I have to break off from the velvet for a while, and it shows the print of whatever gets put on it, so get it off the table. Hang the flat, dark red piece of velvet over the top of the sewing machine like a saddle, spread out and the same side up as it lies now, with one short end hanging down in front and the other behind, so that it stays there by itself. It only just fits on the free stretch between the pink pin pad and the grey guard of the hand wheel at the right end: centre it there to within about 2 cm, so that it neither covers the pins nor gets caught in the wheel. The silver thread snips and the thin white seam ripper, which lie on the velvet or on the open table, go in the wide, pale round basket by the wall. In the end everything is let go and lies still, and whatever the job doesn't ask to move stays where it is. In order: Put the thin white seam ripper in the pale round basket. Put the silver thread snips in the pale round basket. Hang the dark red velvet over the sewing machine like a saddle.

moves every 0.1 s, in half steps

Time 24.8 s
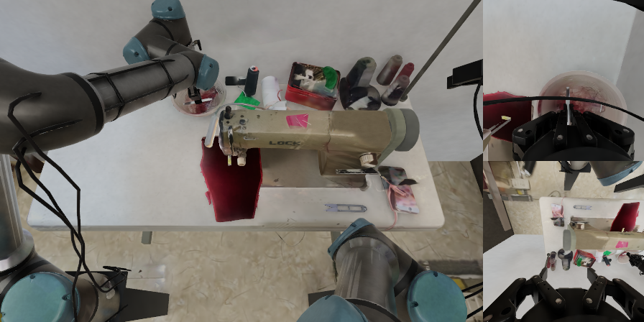C564 R611614345497589545400498499087 L469705401513598486485516598007

L500508500
L500506500500500500516
L500504500500500500516
L500502500500500500516
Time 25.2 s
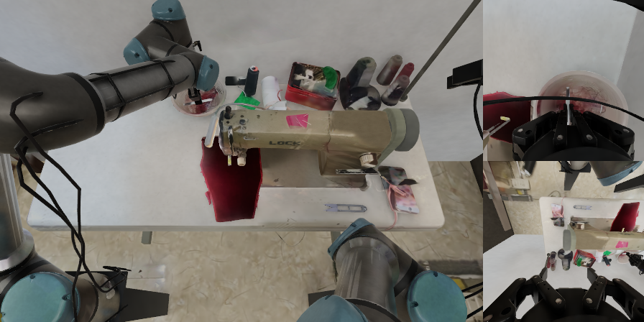C564 R611614345497589545400498499087 L469705401513598486485516598008

L500502498500500500516
L500500498498500500514
hold
hold
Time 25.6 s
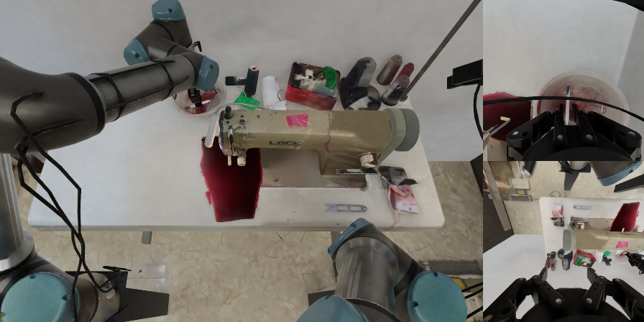C564 R611614345497589545400498499087 L469706401513598486485516598023

hold
hold
hold
hold
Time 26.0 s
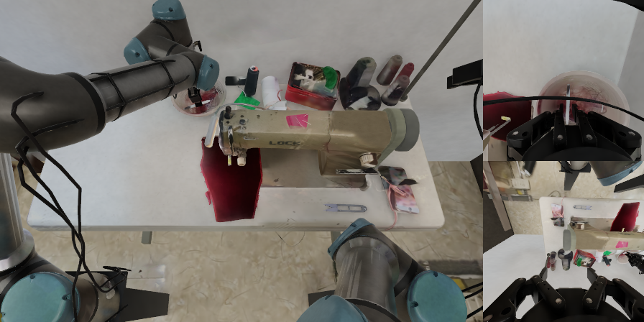C564 R611614345497589545400498499087 L469705401513598485485516598023

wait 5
R497500497500496498500 L500490500
R494500493498494499500 L500478500
R489502490497490497500 L498468500
R487502487497486495500 L498456500
R484500485497484495500 L496448501
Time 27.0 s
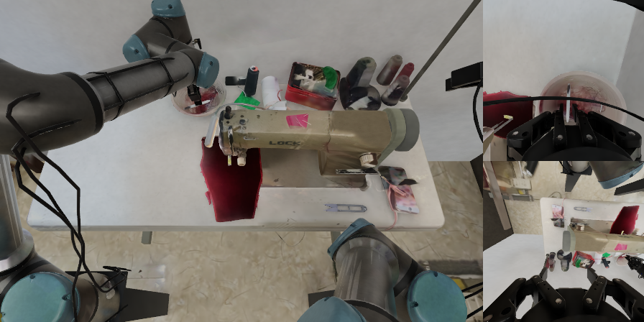C564 R610614344497590544400499495087 L469703401513598485485517597023

R484500483497484495500 L496446499
R484500483497484495500 L494446499502498500500
R484500483497484495491 L489448498502498500505
R484500483497484495491 L485450496502496501505
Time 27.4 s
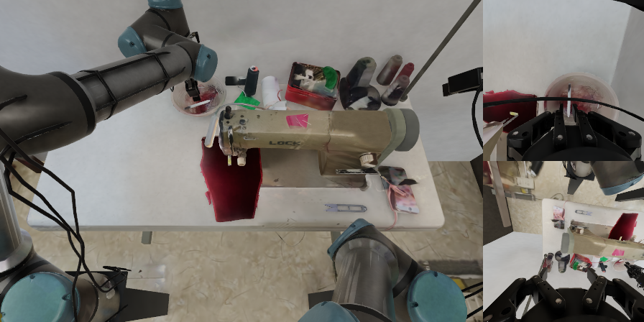C564 R608614342496590542401501489087 L468697401513598486485516597023

R484500483497484495491 L482450494502496501505
R484500483497484495490 L478450495502494501505
R484500483496484493495 L478452493
R484500483496482493500 L476452494
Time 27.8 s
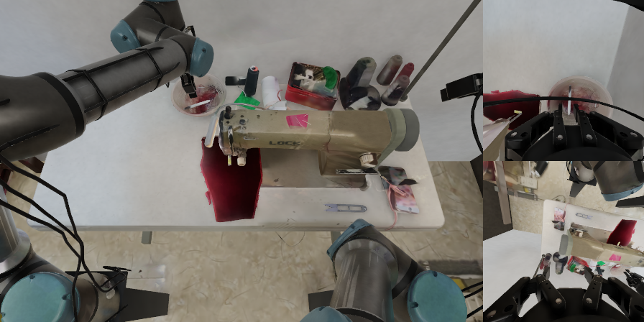C564 R606615340495591541402503482078 L466692400513598487483516597029

R486500485497484495500 L478456493500496502500
R486500485497484495500 L473458492500494502507
R487500487497484495500 L471460491500494502507
R487500487497486495500 L467462492502492501507
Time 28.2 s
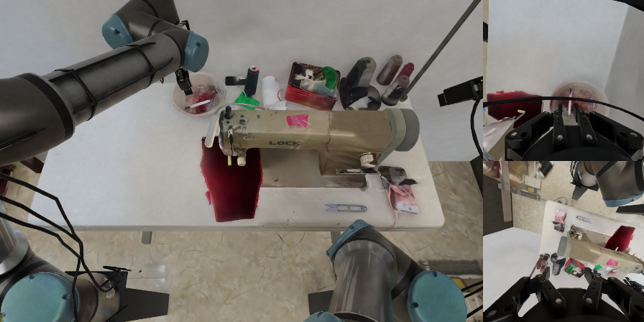C564 R604615338494592539403505475078 L463687399513598487481515597030

R486500485497486495500 L465464490502492501507
R486500485497486495500 L464464488503492503500
R486502485497484495500 L462464489503492503500
R486502485497484495500 L462464489501492504500
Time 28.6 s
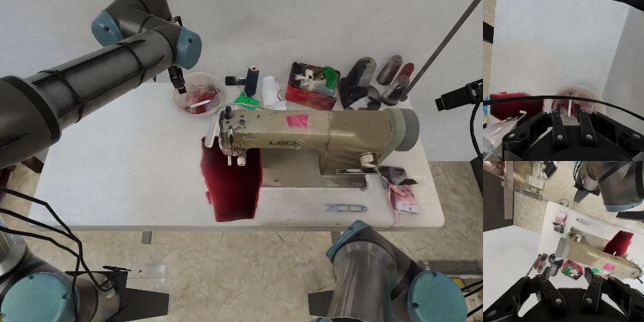C564 R603615336494593537405506469078 L459683398512599488478514596036

R488500486497486495500 L469470491500494502500
R487500487497488495491 L467470492500492502507
R487500487497488495491 L467470490500492502507
R487500487497486495491 L465470490502492501507
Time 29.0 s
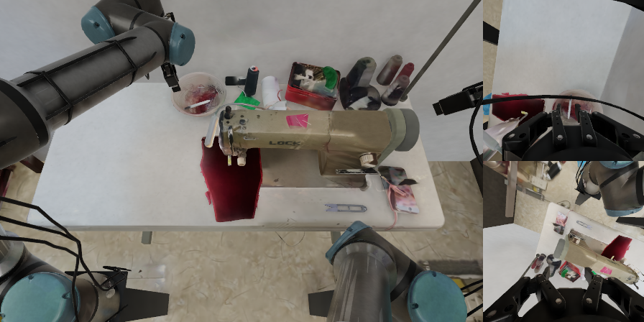C564 R601615335494593536407508464076 L455680397511599489475514596037

R487500487497486495490 L462468489502492501507
R487500487497486495495 L462468489502492501500
R486500485497486495500 L462466487503492503500
R486500485497484495500 L460466487501492504500
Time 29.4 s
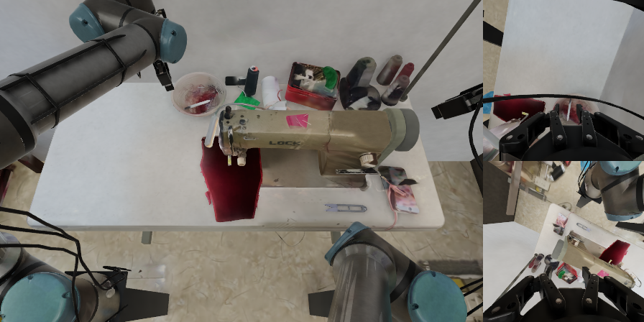C564 R599615333494594534409509459069 L450676396511599490472513595043

R487500487497486497500 L464470488501492504500
R487500487497486497500 L464470488500492502508
R487500487497486497500 L465470490502492501508
R487500487497486495500 L464470488502492501508
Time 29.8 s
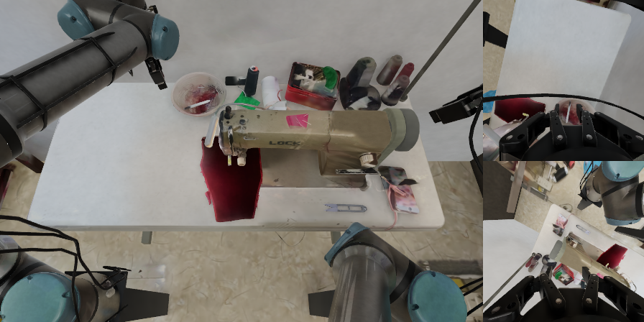C564 R598616332493594532412510453069 L446673395510599491468512594044

R486500485497486495500 L462468489502492501508
R486500485497486495500 L462468489503492503500
R486500485497486495500 L460466487501492504500
R486500485497486495500 L460466487501492504500
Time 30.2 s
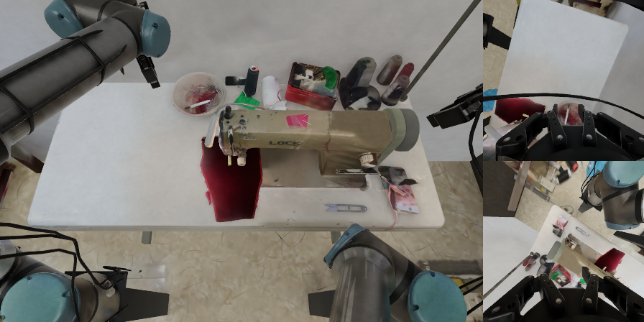C564 R596616330493595530415511448069 L442669394509599492465511593050

R488500486497486495500 L464470488500494502500
R488500486497486495492 L465470490500494502507
R488500486497486495492 L465470490502492501507
R487500487497486495492 L464470488502492501507
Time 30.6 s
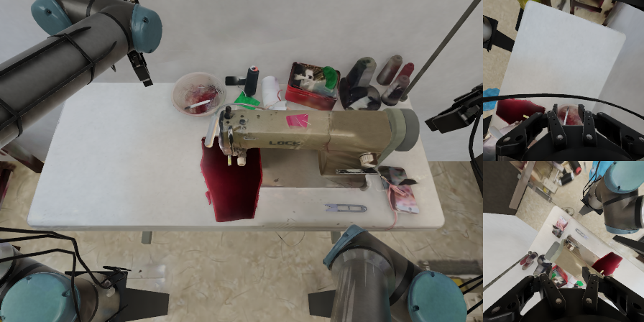C564 R595616328494596529419512443067 L437666393509599492463510592052

R487500487497486495490 L462468489503492503507
R486500485497486495495 L462468487503492503500
R486500485497486495500 L462468487501492504500
R486500485497486495500 L460468487501492504500
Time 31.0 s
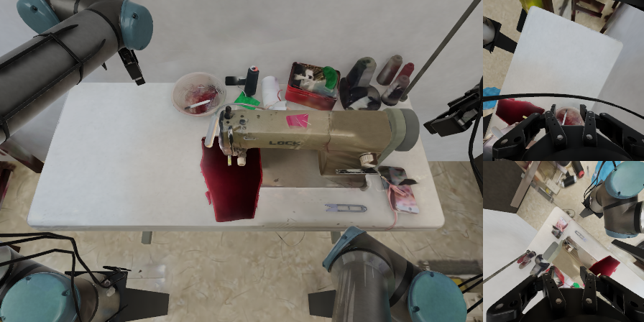C564 R593616327494596527422512438060 L433663391508599494460509591058

R488500486499486496500 L464472488500492502500
R488500486499486496496 L465470490500492502508
R488500486499486496500 L465468490502492501508
R487502487497486495500 L465468490502492501508
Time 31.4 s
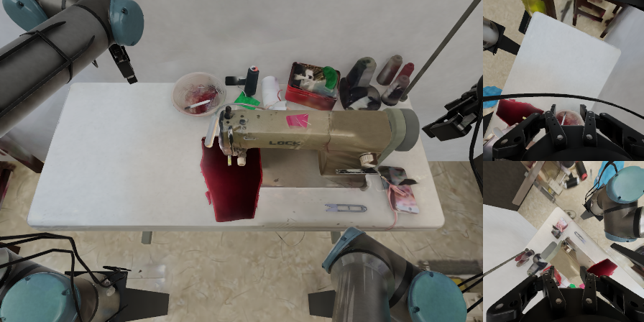C564 R592616325494596526426513434059 L429660390507600494457509590059

R486502485497486495500 L462466489502492501508
R486502485497486495500 L462466489503492503500
R486502485497486495500 L462466489503492503500
R486500485497484495500 L460466489503492503500
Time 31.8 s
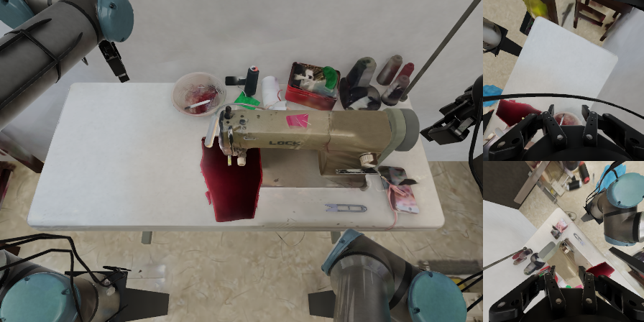C564 R590617324495597524430514429055 L424656389506600495454507588066

R487500487497486497500 L465470490502492501500
R487500487497486497500 L465470490502492501507
R487500487497486495500 L465470490500492502507
R487500487497486495500 L464468488500492502507
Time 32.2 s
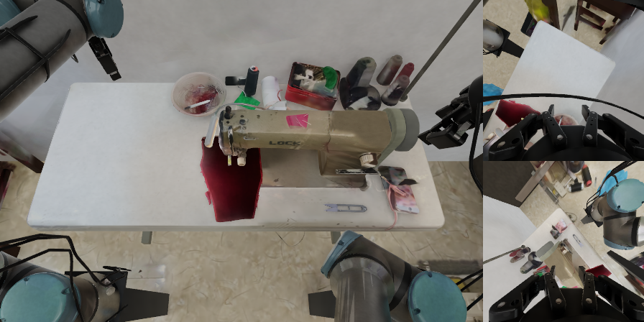C564 R588617322495597523435514425055 L420653388505600496451506587067

R487500487497486495500 L462466489501492504507
R486500485497486495500 L462466489503492503500
R486500485497486495500 L462466489503492503500
R486500485497486495500 L462466489503492503500
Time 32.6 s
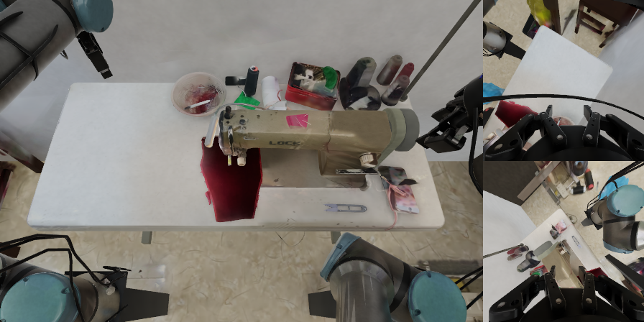C564 R587617320496598521440514421055 L416649386504600496448505585073

R488500486497486495500 L467468490502492501500
R488500486497486495491 L465468490502492501508
R488500486497486495491 L464468488502492501508
R488500486497486495491 L462468489502492501508
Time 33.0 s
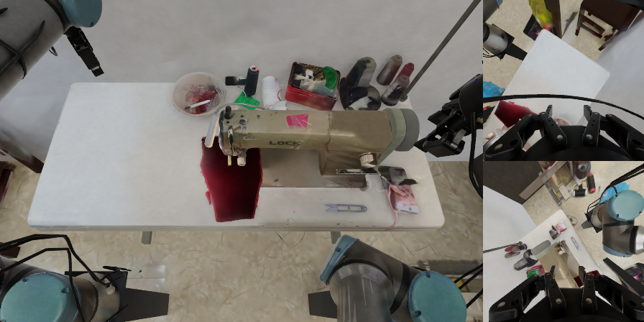C564 R585617319496598519445514418053 L411646385503600497445504584074

R486500485497486495490 L462468489500492502508
R486500485497486495500 L462466489501492504500
R486500485497486495500 L462466489501492504500
R487500487497486497500 L462468489503492503500
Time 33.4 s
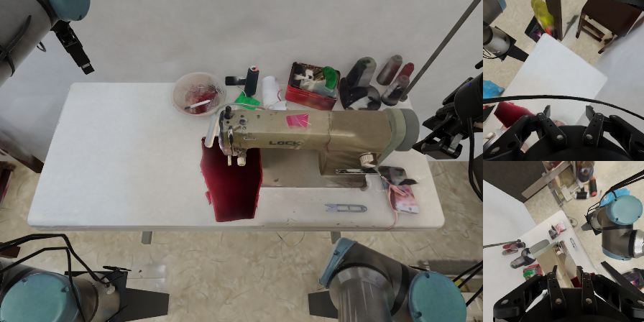C564 R584617317497598517450514415046 L407643384502600498443503582081

R488500486497486497500 L467470490502494501500
R489500488497488497500 L469472489502494501507
R489500488499488496500 L471474491502494501507
R491500490499490496500 L473476490502494501507
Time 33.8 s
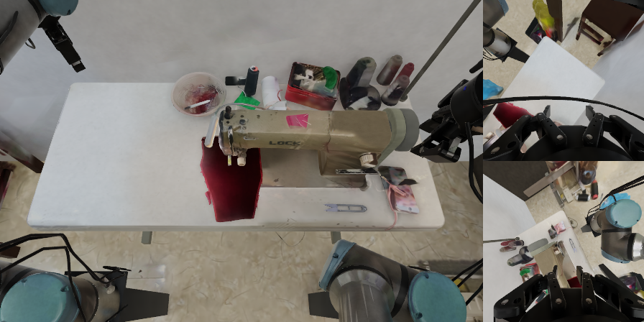C564 R582618316498599516455514412046 L403640383502600498441502581082

R491500490499490496500 L475478492500494502507
R492500492497490497500 L478478493
R492502492497492497500 L480480493
R494502491497492497500 L482482494502496501500
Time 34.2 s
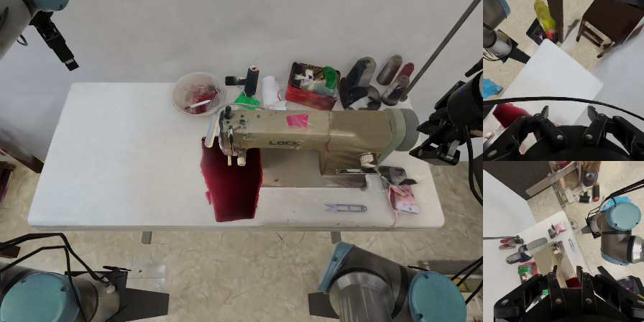C564 R581618315499599516458514410046 L400638382501600498439502579087

R494500493498494499500 L482484494
R495500495500494498500 L485484496
R495500495 L486486495
R497500495500494498500 L488486495500498502500
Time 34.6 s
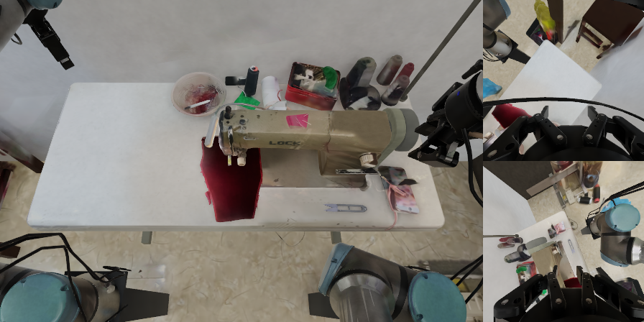C564 R581618314499599515461513409046 L399636382501600499438501579087

R497500495 L488488495
R497500497 L491488496
R497500497 L491490496500498500500
R497500497498496499500 L491490496
